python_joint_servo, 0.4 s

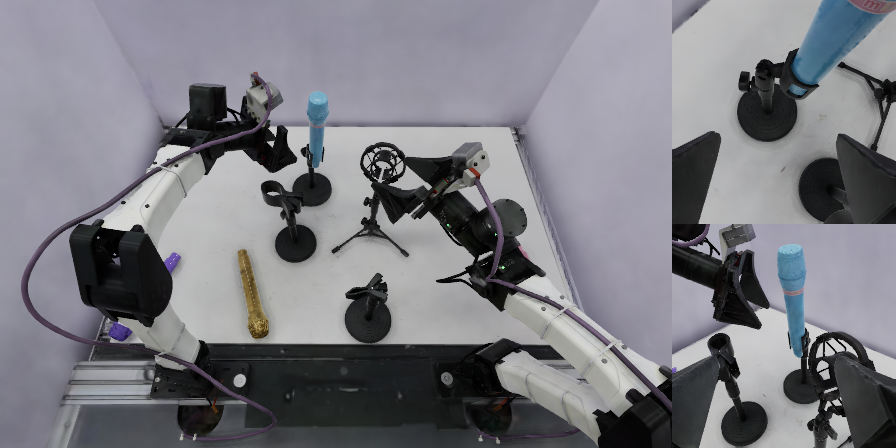R joints 27 56 38 32 -15 9, 295 -93 357, 70 67 24, 70 -71 -9, 88. L joints -9 101 89 -23 37 18, 457 136 255, 54 -71 -45, -77 -63 6, 89. Camera -112 11 858, 52 0 -86, 0 -100 0
right.servo_j([0.479, 0.983, 0.664, 0.557, -0.269, 0.163])
right.gripper.move(0.088)
left.servo_j([-0.165, 1.759, 1.561, -0.408, 0.654, 0.318])
left.gripper.move(0.089)

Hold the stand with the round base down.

right.servo_j([0.927, 1.390, 1.059, 0.241, 0.609, 0.098])
right.gripper.move(0.089)
left.servo_j([0.021, 2.188, 1.756, -0.484, 1.183, 0.777])
left.gripper.move(0.090)
